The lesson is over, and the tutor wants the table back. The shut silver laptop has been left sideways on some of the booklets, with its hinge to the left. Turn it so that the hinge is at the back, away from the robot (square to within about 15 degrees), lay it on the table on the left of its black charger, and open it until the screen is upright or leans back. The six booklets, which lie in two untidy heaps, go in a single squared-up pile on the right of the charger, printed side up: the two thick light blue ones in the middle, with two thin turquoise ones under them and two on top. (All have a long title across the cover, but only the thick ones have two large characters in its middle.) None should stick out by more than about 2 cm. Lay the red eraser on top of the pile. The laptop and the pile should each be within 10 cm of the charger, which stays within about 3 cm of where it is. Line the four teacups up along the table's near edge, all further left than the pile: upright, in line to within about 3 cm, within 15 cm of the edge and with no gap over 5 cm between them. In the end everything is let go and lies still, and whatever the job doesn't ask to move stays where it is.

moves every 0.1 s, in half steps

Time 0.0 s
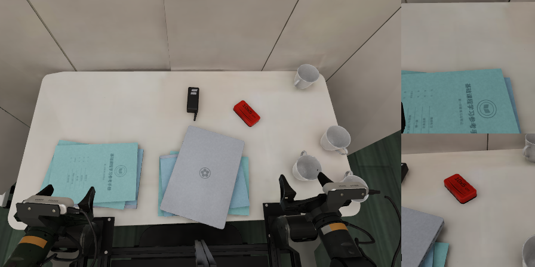C567 R575652285489545589599504510100 L430653277506554584600494497100

R495500518496496498500
R492500536490492495500
R482500579480482491500
R472500613473478485500
R479492589485486487500
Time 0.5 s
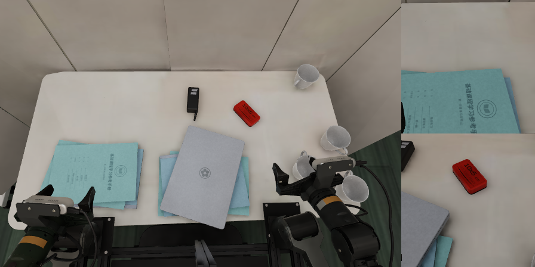C567 R572654296483559579598501520100 L430653277506554584600494497100

R493486554496492494500
R489508513487492489493
R482520505474488491493
R483518515476488493500
R498490544494492500500
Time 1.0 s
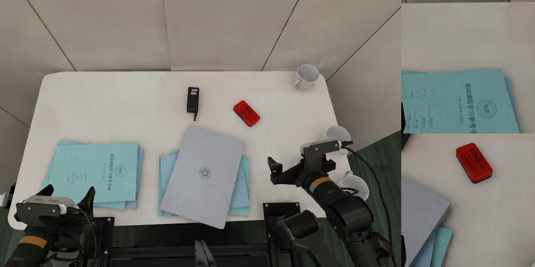C567 R570656300483568571597497526094 L430653277506554584600494497100

R509466559512494505500
R496460606506482500500
R482464645492470492500
R475480665477466485500
R474506655471468482495
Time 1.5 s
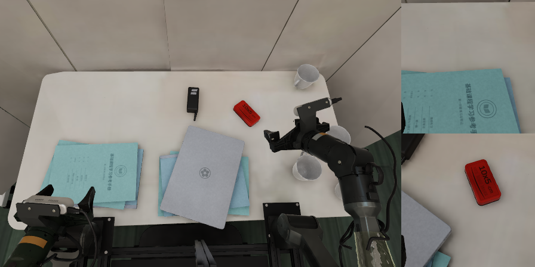C567 R567652320475575562593499538094 L430653277506554584600494497100

R474526641471470480495
R478558613473474483500
R481582591477478487500
R486598573483482489500
R488608569488484491500
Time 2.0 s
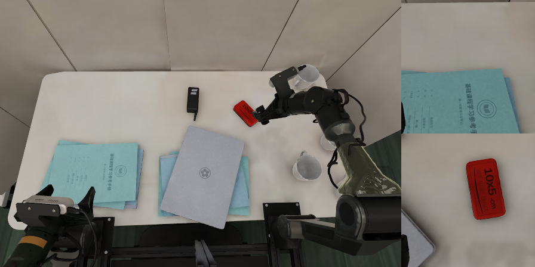C567 R563668344475589538584501554089 L430653277506554584600494497100

R488612571492486492500
R486612573492488494500
R486608571492488494500
R486606569492488494500
R489582555496492496500
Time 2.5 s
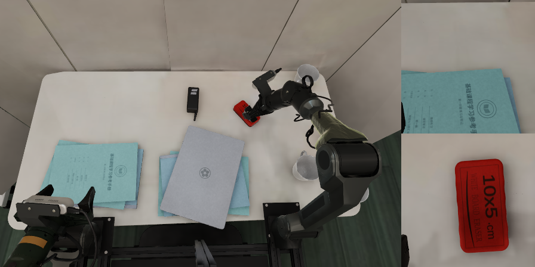C567 R561692356476593527579502561089 L430653277506554584600494497100

R492558542498494498500
R495526526
R497508518
R497500512
R497498510
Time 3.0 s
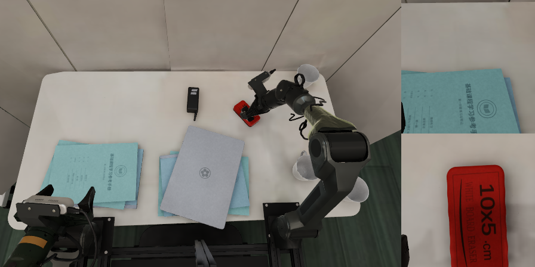C567 R560698359476594526578502563089 L430653277506554584600494497100

R497498510
R497498510
R500500508
R500500504
hold
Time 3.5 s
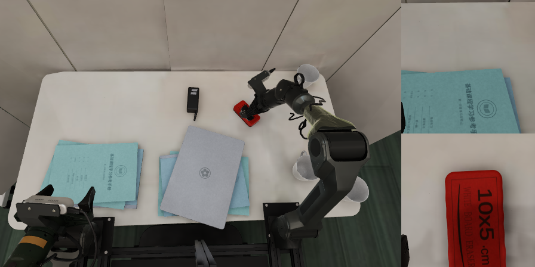C567 R560698360476593527578502563089 L430653277506554584600494497100

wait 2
R500514504
R498528508
R497554514
R495570518500498500500
R495568516500498500494
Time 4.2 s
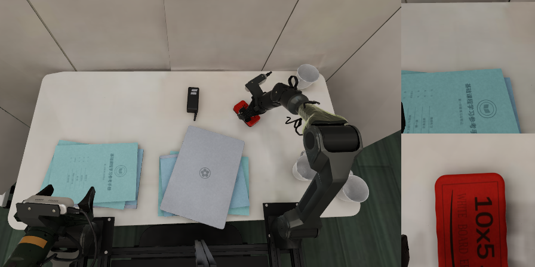C567 R559707362476593526577502563088 L430653277506554584600494497100

R495556510500498500494
R496538508502500500494
R496526506
R498514502500500500462
R498508498500500500464
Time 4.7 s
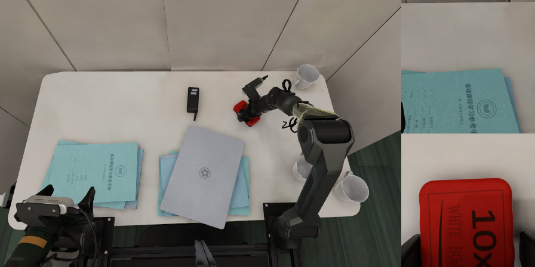C567 R559714364476593527577501563061 L430653277506554584600494497100

R498504494498498500479
R498504494498498500489
R500504494498500500489
R500504494498500500490
R500486494
R498470494
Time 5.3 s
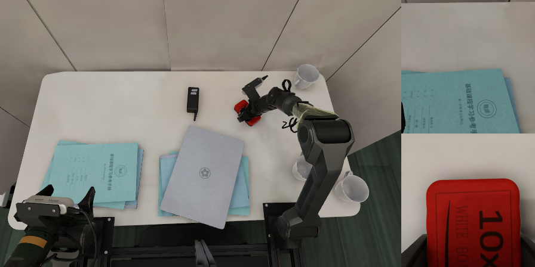C567 R559713364476593527577501564055 L430653277506554584600494497100

R498446494
R500424498
R500438502
R502462500
R502482498
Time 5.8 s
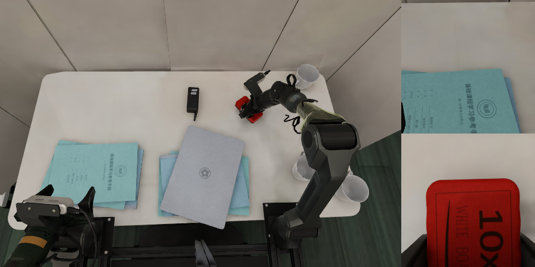C567 R558705364476593526577502564055 L430653277506554584600494497100

R502486500
R502486500
R502486500
R502488502
R500492502
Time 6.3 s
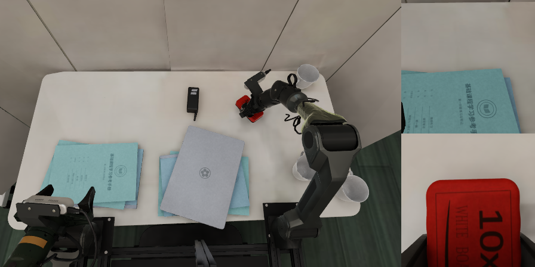C567 R558704364476593527577501564055 L430653277506554584600494497100

R500496500
hold
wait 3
R522500501500506500490
R542500504500512500490
R588502507500528500490
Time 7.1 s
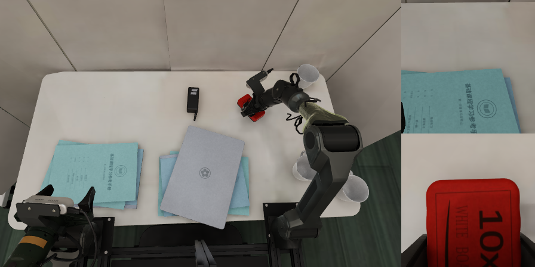C567 R561703365477593528579501561055 L430653277506554584600494497100

R628504507498540500490
R652506506498548500490
R658506506498550500490
R658504506500550500490
R658504510500550500490
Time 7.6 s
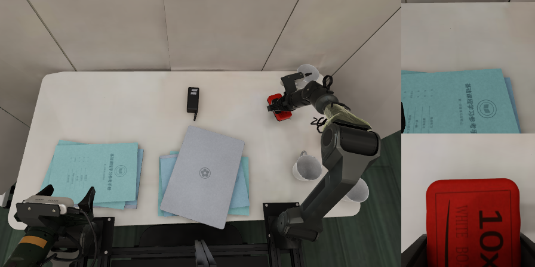C567 R588703366486593533594501535055 L430653277506554584600494497100

R648512510500546500490
R636524507498542500490
R590540501496528500490
R552554499496518502490
R522558497498508502490
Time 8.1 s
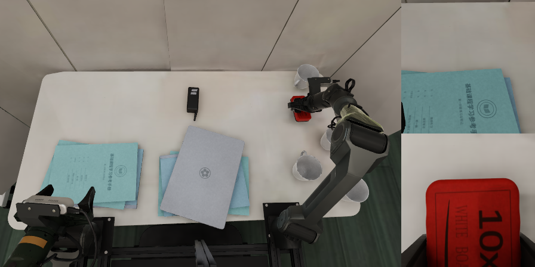C567 R611706367495594535599501510055 L430653277506554584600494497100

R512554503
R508542502
R506536498
R506526496
R506522496
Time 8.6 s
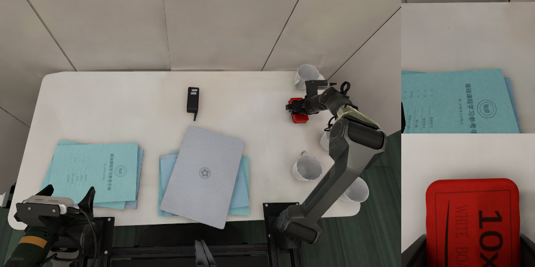C567 R611712368495593536600501510055 L430653277506554584600494497100

R504518494
R504518494
R506516494
R506516494
R504514496
R502508498
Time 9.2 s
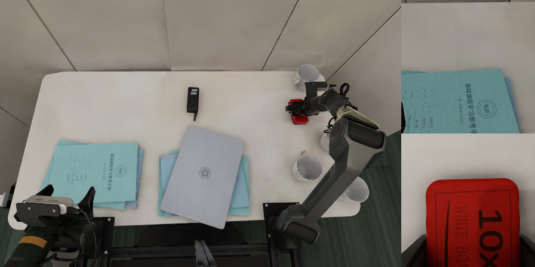C567 R612714368496593536600501509055 L430653277506554584600494497100

R500504498
hold
hold
R500502498498500500530 L516494509501506490500
R500502498498500500530 L533488518499512482500
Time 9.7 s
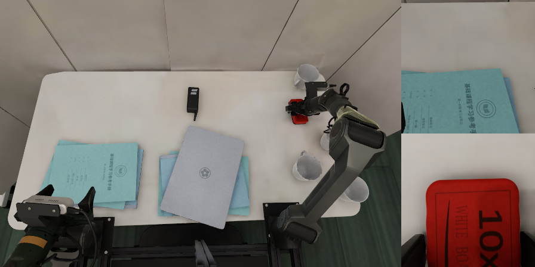C567 R612714368496593536600501509073 L430653277508554584600493496100

R500488492498500500519 L574474536496524458500
R501474488 L610462550495534436500
R501448478 L635454551486538417500
R501422472 L646454546477536411500
R506410498521510491505 L647460532463528410500
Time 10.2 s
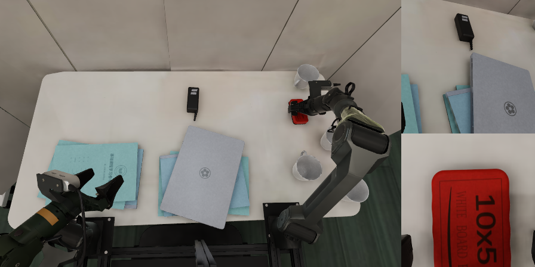C567 R612707365496593536600501508085 L454646285552549570582448476100

R509410526539518480505 L645468522453522413500
R509416549559532481506 L642480512440512419500
R507414558569542488500 L640492505432506424500
R497414550576548506505 L634514497423494434500
R488412539579550522500 L629532491419488444500
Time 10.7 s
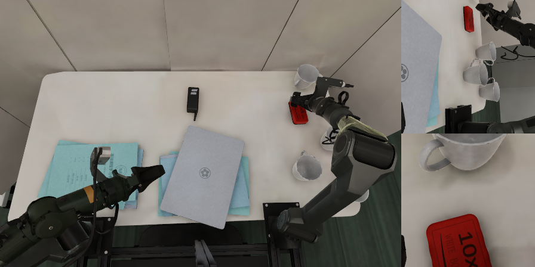C567 R614695371516574566598497479094 L484646285580540544542409504100

R469414522574532534500 L619564478412476455500
R453414512568514540500 L614588468412470465500
R416428496552490547500 L586618459421456480500
R387444482539472550500 L561636453430446494500
R358472454521458559500 L515650453452436503500
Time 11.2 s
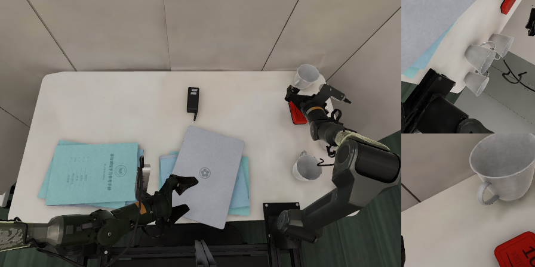C567 R600685371501550587591534479095 L505669275578550538520423561100

R339492433508450567500 L483652451470432508500
R312514386484442581500 L438620461506432502500
R292524349463436592500 L407588471534434494500
R302522313443436593500 L418558492541452490500
R321514296433438587500 L442540503533468490500
